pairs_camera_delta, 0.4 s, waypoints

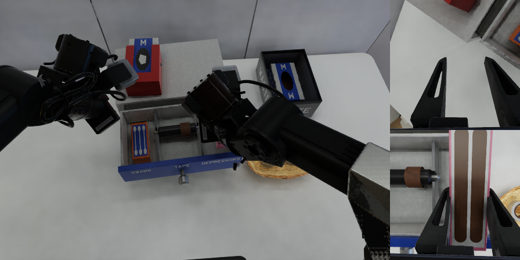R 55 -19 592, -7 -15 99, 99 -12 6, 36. L -187 -54 604, 6 -6 100, 59 81 1, 43. Camera 686, 0 -47 -88

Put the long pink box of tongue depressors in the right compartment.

R: position x=-8 y=+2 z=-2 rotation rx=+0.4 ry=-0.5 rz=+0.1 grip=-11 | L: position x=-2 y=-1 z=+0 rotation rx=+0.2 ry=-0.2 rz=+0.9 grip=-1
